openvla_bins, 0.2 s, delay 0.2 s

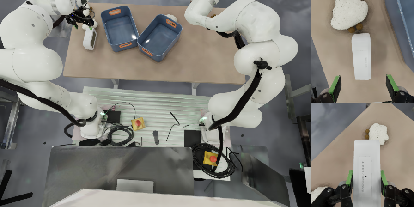R 293 -578 1061, 40 -11 91, 65 73 -19, 47. L -439 -463 1070, 0 28 96, 99 11 -3, 82. Camera 1050, 1 -26 -97

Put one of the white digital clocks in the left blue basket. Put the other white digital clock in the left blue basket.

128 128 128 128 128 128 21 127 129 130 128 127 128 255
